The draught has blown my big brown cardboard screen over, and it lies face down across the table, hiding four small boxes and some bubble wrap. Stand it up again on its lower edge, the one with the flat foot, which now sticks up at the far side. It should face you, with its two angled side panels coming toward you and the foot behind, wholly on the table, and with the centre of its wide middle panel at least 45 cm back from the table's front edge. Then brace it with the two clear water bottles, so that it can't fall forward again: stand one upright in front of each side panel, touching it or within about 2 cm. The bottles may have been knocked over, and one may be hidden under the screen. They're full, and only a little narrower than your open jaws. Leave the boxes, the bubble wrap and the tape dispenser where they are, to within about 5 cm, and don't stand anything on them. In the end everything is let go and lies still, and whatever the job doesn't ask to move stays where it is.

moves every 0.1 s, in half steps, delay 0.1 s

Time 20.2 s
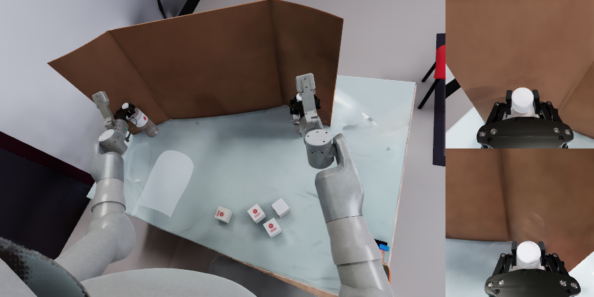C557 R509675389497536593600500504032e521651247 L339681420476535590597499526031e374645284

R508484570506498502500
R521502545
R510516525
R499520512
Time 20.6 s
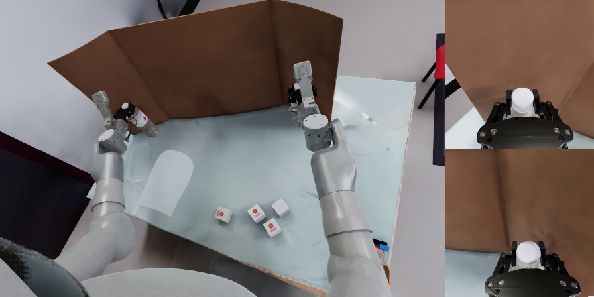C557 R511678398496535594600501504032e518647257 L339681420476535590597499526031e374645284

R496514507
R499502504
hold
hold
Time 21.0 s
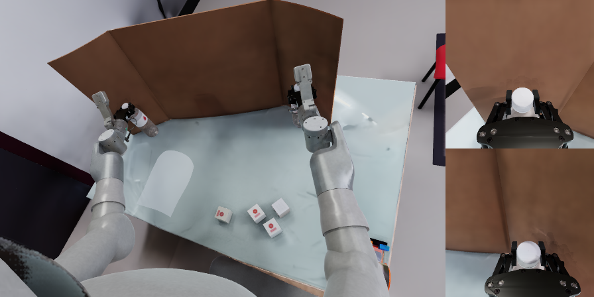C557 R511680399496534594600501504032e517646258 L339681420476535590597499526031e374644284

hold
R500500500501498498518 L500502500500500500519
R500500500501500498518 L500502500500500500519
R502502501500500500513 L500500500500500500514
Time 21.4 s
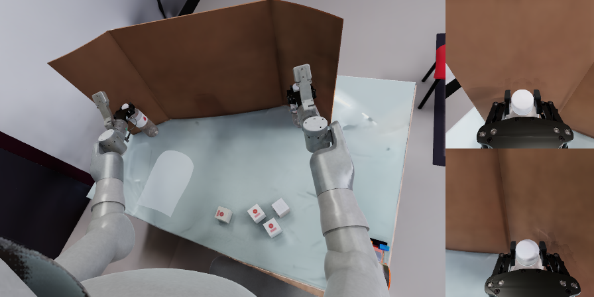C557 R511679399495533594600501505046e517646258 L339681420476536590597499526046e374644284

hold
hold
hold
hold
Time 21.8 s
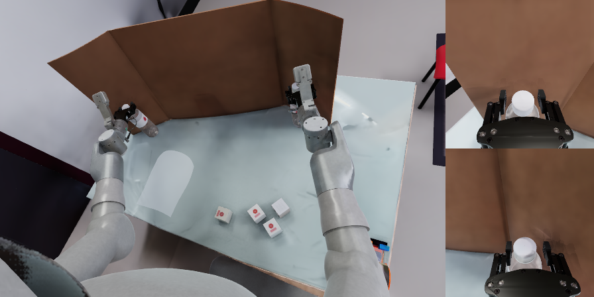C557 R510680399495533594600501505048e518647257 L339681420476536590597499526049e374645283

R502492478500500500512 L506492479500500500512
R502484455500500500512 L511484458500500500512
R505476427498500499517 L519478429500500500516
R506468408498500499511 L522468413500500500510
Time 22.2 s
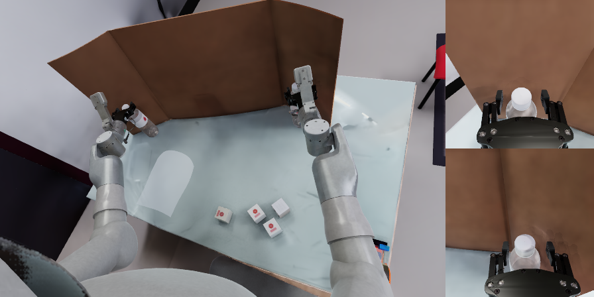C557 R511675392495533594600501505062e521650250 L341676414477535591597500525063e375651276

R508456403500500500506 L522458404500500500506
R506456402 L519454406
R503464426 L515464428
R502486463e505508466 L506486462e496512468
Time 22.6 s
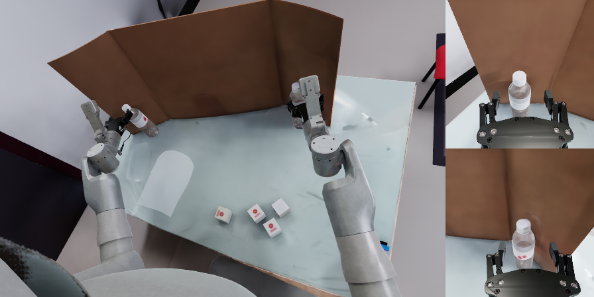C557 R512665374495533594600500505068e525655236 L346666397477535591597500525069e378659262

R503492472 L503492472
R503494480 L503494482
R501500490 L502500492
R501506496 L501506498
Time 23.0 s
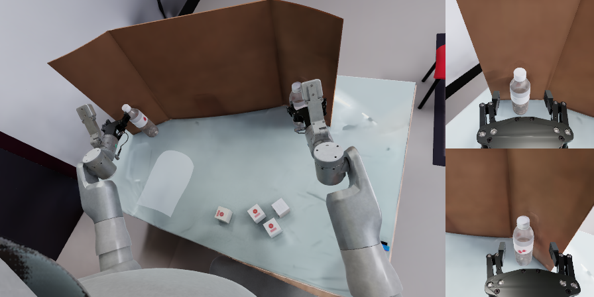C557 R512664371495533594600500505068e526655232 L346665394476535591597500525069e378660258

R501504498 L501504498
L501504498
L501504498
L499504498
hold
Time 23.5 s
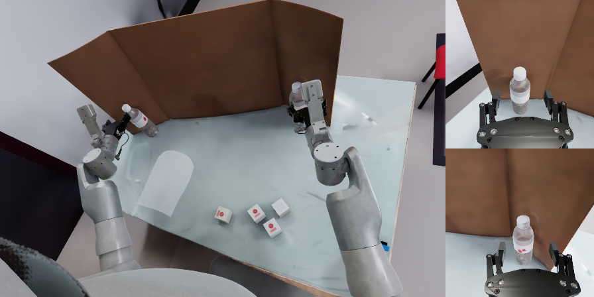C557 R512664371495533594600501505068e526656231 L346665393477535591597500525069e378660257

hold
hold
hold
hold
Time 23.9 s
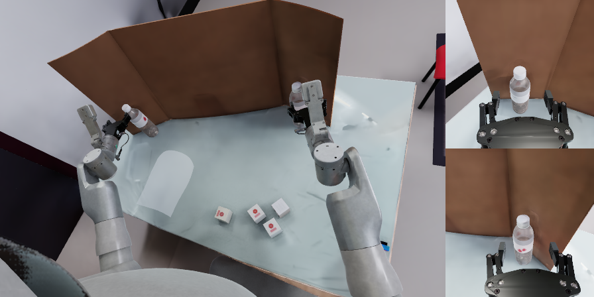C557 R512664371495533594600501505068e526656231 L346666393477535591597500525069e378660257

hold
hold
hold
hold
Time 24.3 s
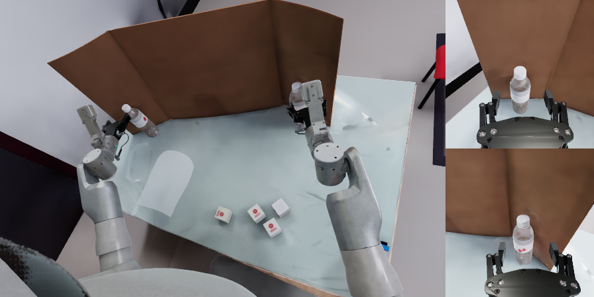C557 R512664371495533594600501505068e526656231 L346666393476535591597500525069e378660257

hold
hold
hold
hold
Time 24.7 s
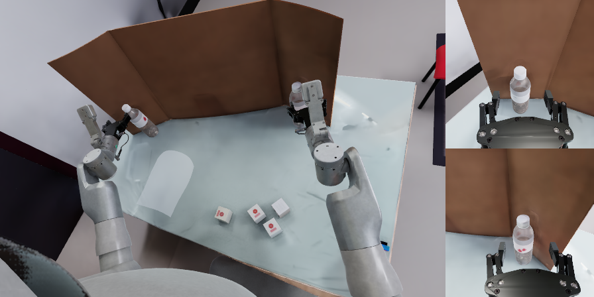C557 R512664371495533594600501505068e526656231 L346666393476535591597500525069e378660257

done
